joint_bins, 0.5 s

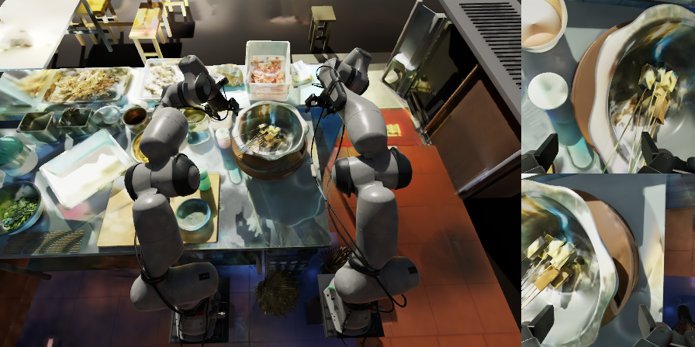R joints 10 41 -18 -64 34 100 -9, 745 -226 280, 0 37 -93, -5 -93 -37, 89. L joints 11 41 -22 -68 -6 111 -2, 753 174 269, 4 -35 -94, -5 -94 35, 89. Camera -122 49 1249, 50 -1 -87, -3 -100 0

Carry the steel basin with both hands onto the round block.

130 128 126 128 128 127 128 254 128 128 129 128 127 128 128 254
